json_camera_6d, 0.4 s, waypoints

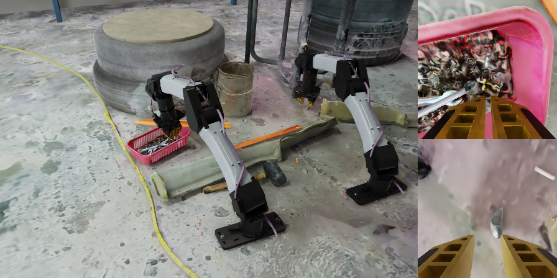R 438 -163 1574, 12 62 77, 82 38 -43, 28. L -137 -17 1338, 11 72 68, 79 -48 39, 5. Camera 788, 0 -83 -56
{"right": {"position": [0.438, -0.163, 1.574], "rotation": [0.563, -0.686, 0.461, 0.817, 0.379, -0.434], "gripper": 0.028}, "left": {"position": [-0.137, -0.017, 1.338], "rotation": [-0.610, -0.495, 0.619, 0.785, -0.482, 0.389], "gripper": 0.005}}

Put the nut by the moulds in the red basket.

{"right": {"position": [0.450, -0.157, 1.577], "rotation": [0.563, -0.706, 0.428, 0.805, 0.352, -0.478], "gripper": 0.029}, "left": {"position": [-0.137, -0.020, 1.337], "rotation": [-0.614, -0.497, 0.614, 0.783, -0.485, 0.390], "gripper": 0.000}}
